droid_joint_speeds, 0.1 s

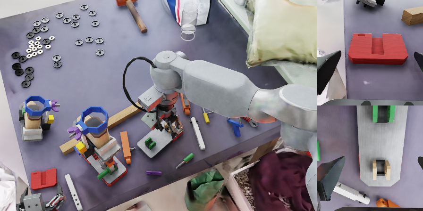R joints 8 63 -54 54 -8 -8 -76, 590 -186 61, -2 5 -100, 95 32 -1, 96. L joints 58 -57 0 -81 -33 -3 -7, 588 236 14, 91 -20 -36, -22 -98 0, 98. Camera 107 52 1030, 50 -23 -84, -42 -91 0

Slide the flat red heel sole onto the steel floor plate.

[0.00, 0.00, 0.00, 0.00, 0.00, 0.00, 0.00, 0.02, -0.08, -0.06, 0.02, 0.10, 0.02, 0.00, 0.02, 0.00]
